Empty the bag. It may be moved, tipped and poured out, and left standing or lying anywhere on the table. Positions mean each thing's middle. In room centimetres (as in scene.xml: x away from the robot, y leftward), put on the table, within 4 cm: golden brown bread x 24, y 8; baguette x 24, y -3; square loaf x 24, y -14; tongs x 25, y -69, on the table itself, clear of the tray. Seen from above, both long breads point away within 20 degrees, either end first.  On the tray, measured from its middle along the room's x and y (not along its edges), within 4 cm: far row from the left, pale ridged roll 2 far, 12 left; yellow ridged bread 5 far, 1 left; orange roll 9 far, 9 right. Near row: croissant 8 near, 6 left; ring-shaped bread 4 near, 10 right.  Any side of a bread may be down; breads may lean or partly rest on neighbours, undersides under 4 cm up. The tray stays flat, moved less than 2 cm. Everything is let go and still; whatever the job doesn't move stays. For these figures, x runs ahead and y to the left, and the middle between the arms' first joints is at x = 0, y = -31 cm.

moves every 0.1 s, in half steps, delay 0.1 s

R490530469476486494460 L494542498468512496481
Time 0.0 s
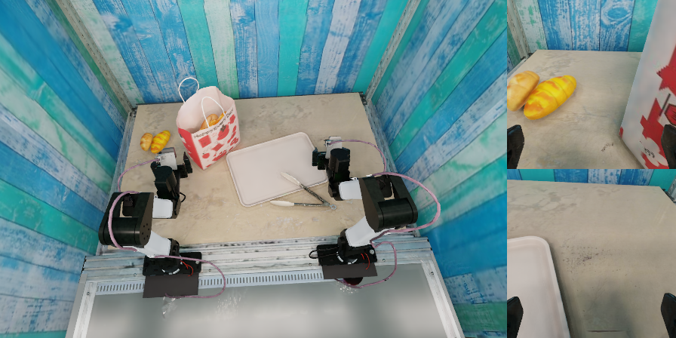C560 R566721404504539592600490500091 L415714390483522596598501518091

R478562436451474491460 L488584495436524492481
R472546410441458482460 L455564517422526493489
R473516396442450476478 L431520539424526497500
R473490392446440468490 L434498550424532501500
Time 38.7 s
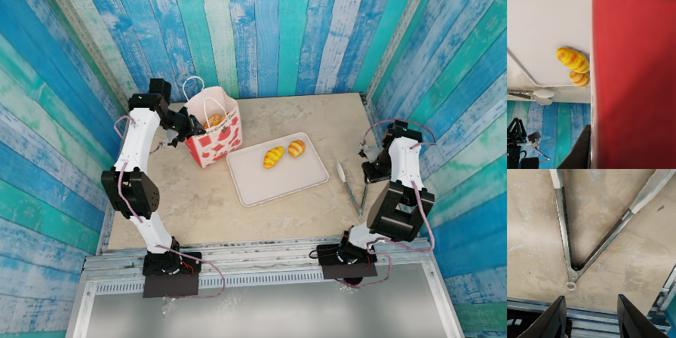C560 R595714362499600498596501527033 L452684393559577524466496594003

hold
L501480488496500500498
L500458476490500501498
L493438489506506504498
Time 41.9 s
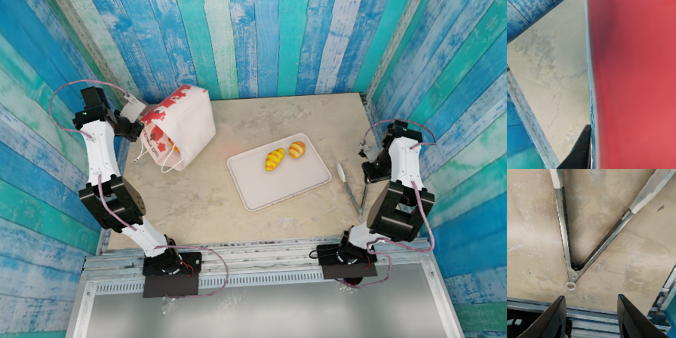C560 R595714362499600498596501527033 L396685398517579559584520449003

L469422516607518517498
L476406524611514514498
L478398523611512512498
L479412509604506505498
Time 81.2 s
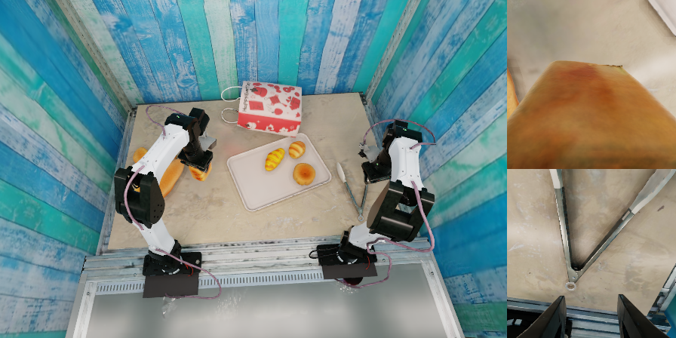C560 R595714362499600498596501527034 L447712369501600500593499464048

L556560444506456496490
L534572474506466496490
L518574501510476497490
L511574511510484497490
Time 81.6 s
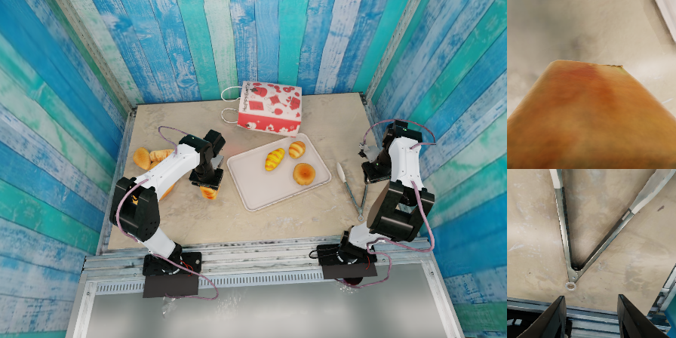C560 R595714362499600498596501527034 L454721357501600498598499479048

L505570508506490498490
L504566502502494500490
L504550502
L504536502
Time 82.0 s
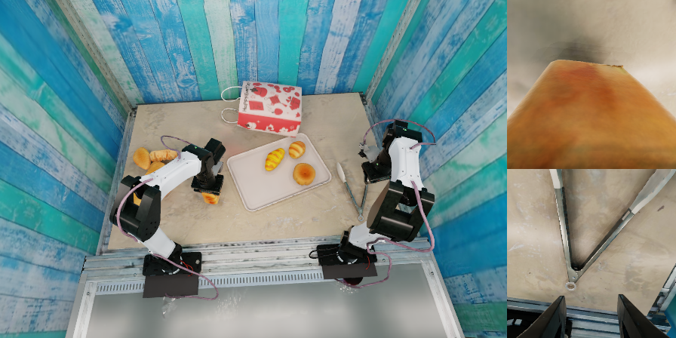C560 R595714362499600498596501527034 L454730356502600499598498482048

L504522504
L502518502
L502518500
L502518498
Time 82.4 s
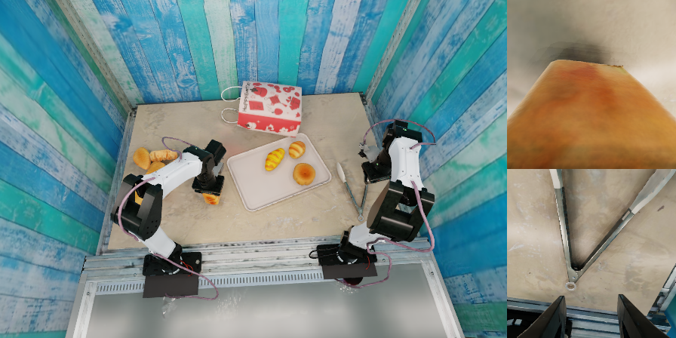C560 R595714362499600498596501527034 L455732356502600500598498483047

L500518498
L498512496
L500506498
hold
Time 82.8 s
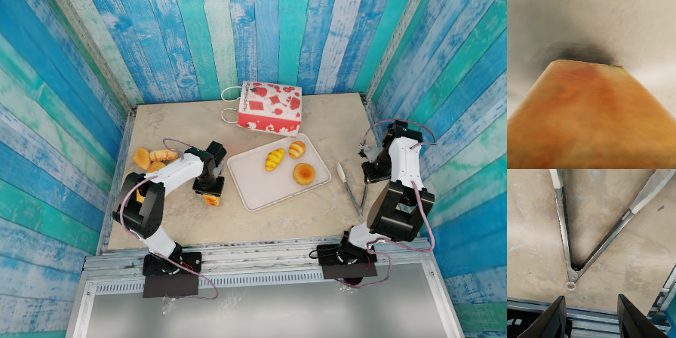C560 R595714362499600498596501527034 L454734356501600498599498485047

hold
hold
hold
hold
L498500500500500502536
